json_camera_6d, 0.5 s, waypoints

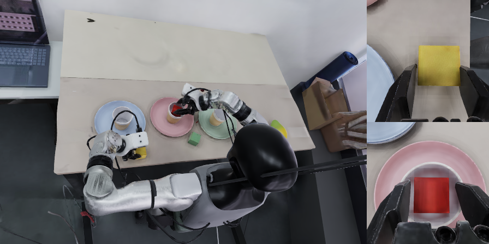R -22 -56 857, -83 12 55, 23 -82 53, 45. L -163 108 799, 37 28 89, 25 89 -38, 39. Camera 806, 29 -44 -85
{"right": {"position": [-0.022, -0.056, 0.857], "rotation": [-0.515, -0.559, -0.651, 0.225, -0.820, 0.526], "gripper": 0.045}, "left": {"position": [-0.163, 0.108, 0.799], "rotation": [0.896, -0.362, -0.258, 0.249, 0.889, -0.384], "gripper": 0.039}}

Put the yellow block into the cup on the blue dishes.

{"right": {"position": [-0.022, -0.055, 0.857], "rotation": [-0.519, -0.556, -0.649, 0.222, -0.821, 0.526], "gripper": 0.044}, "left": {"position": [-0.143, 0.065, 0.726], "rotation": [0.888, -0.389, -0.244, 0.284, 0.883, -0.373], "gripper": 0.020}}
